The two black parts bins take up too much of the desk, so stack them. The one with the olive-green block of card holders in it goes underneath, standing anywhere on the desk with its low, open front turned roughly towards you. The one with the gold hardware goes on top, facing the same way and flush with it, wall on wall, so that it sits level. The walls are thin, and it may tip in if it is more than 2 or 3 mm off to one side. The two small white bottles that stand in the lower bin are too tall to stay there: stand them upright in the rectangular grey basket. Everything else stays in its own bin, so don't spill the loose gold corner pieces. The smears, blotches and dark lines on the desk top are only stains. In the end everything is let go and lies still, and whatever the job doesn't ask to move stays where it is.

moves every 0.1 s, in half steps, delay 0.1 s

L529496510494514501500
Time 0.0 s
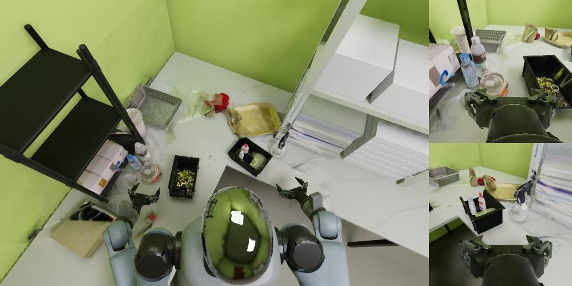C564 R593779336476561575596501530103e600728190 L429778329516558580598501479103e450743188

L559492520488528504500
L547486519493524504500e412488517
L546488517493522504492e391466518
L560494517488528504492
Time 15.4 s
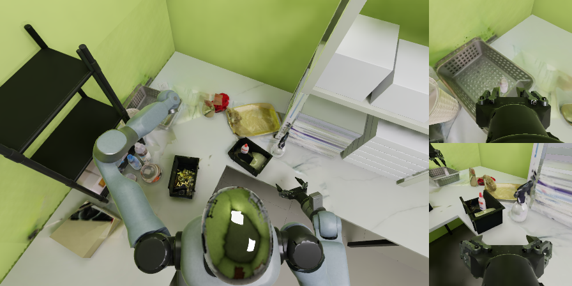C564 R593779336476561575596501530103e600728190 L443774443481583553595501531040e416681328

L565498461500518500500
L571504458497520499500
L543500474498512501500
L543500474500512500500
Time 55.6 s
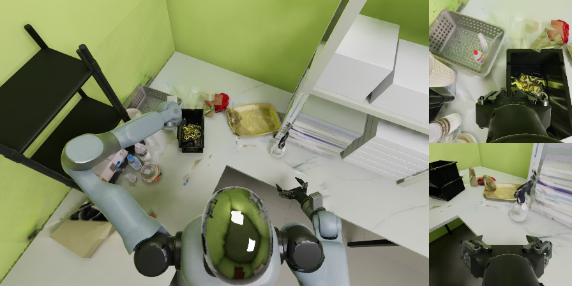C564 R593779336476561575596501530103e600728190 L460768405498594534600502500010e407662316

L507496514
L505494511
L506492508
L505492506
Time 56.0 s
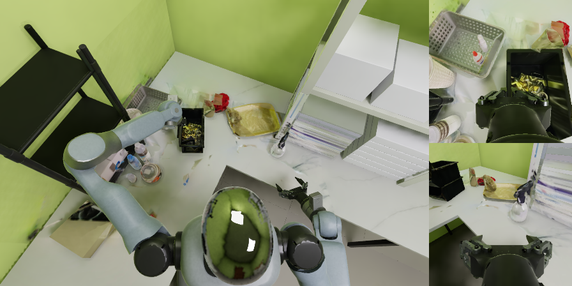C564 R593779336476561575596501530103e600728190 L460768406498594535600502500010e407662317

L505492506
L505492506
L505492506
L505492506
L505494506
L503496505
L501496502
hold
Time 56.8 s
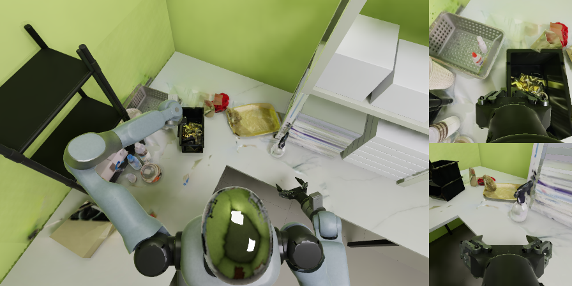C564 R593779336476561575596501530103e600728190 L461767407499594535600502500010e407662317

hold
L501500502
L502502504501498497490
L502506504
L498510501
L498508501
hold
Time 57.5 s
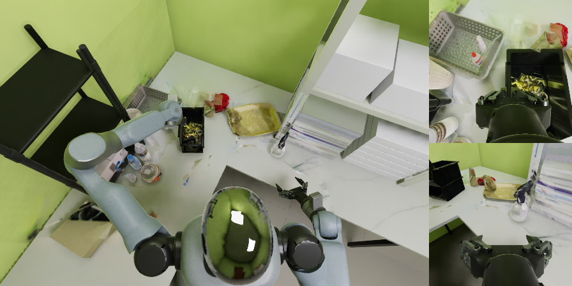C564 R593779336476561575596501530103e600728190 L461769407499594535600501500010e407663317

hold
hold
hold
L500504500
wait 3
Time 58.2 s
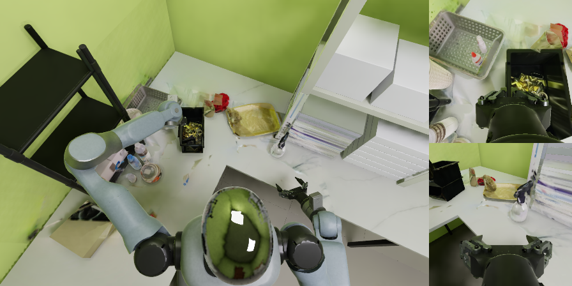C564 R593779336476561575596501530103e600728190 L461769407499593536600500501010e407663317

hold
L499502498498500501529
L499502498498500501529
L498502496498500501523
L500502496500500500507
L500502496
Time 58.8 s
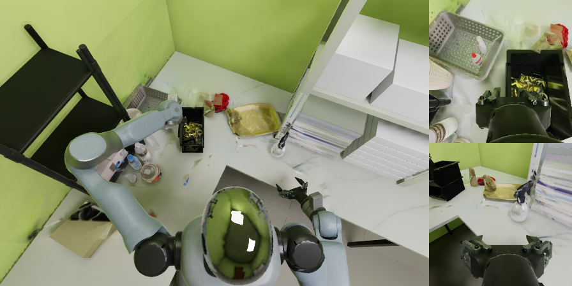C564 R593779336476561575596501530103e600728190 L461769408499593536600500501038e408663318

L498502496
L498502496
L500502496
L500502496
L500502496
L500502496
L500502496
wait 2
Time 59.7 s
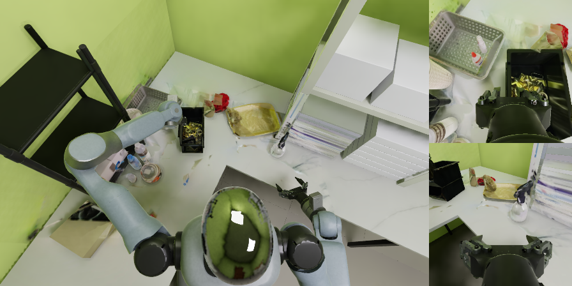C564 R593779336476561575596501530103e600728190 L461769407499593536600500501038e407662316

hold
L501460493
L499418485
L504392489
L505394487
L505438491
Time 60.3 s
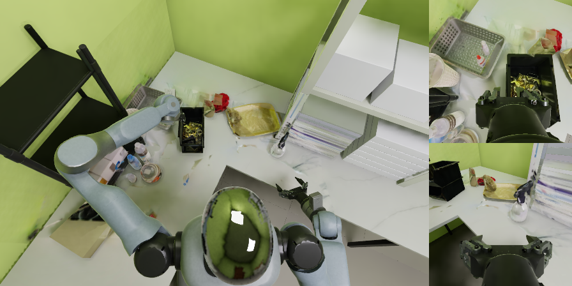C564 R593779336476561575596501530103e600728190 L460754404499594535600501501038e405657313

L503478501
L500502496
hold
hold
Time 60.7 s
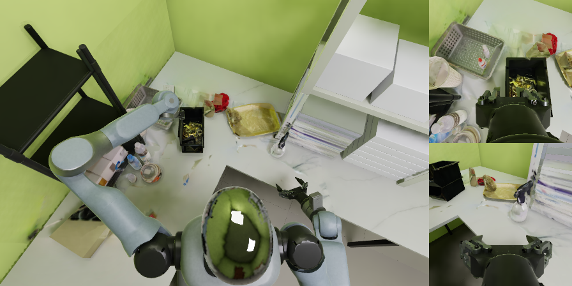C564 R593779336476561575596501530103e600728190 L461748404499593536600501501038e405654310

hold
hold
hold
hold
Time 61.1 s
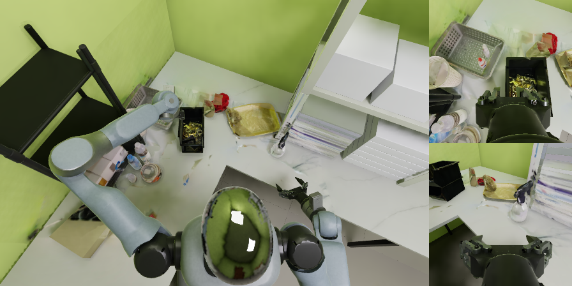C564 R593779336476561575596501530103e600728190 L461748404499593536600501501038e405654310

hold
hold
hold
hold
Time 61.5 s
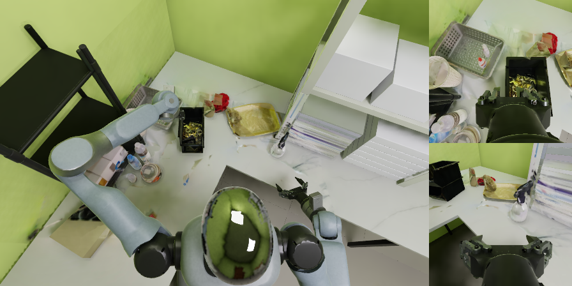C564 R593779336476561575596501530103e600728190 L461748403499593536600501501038e405654310

hold
hold
hold
hold
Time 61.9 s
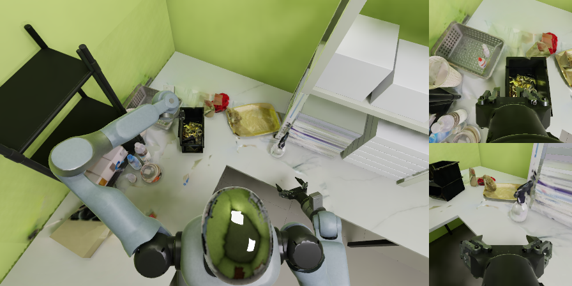C564 R593779336476561575596501530103e600728190 L461748403499593536600501501038e405654310

done
